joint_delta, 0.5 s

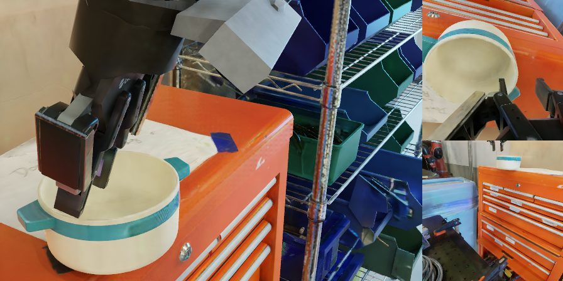R joints -1 7 20 -117 -1 142 -2, 627 206 418, 32 12 -94, -35 94 0, 40. Camera 346 432 619, 53 -74 -43, -81 -58 0

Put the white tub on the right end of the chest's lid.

R501521499494486525509499
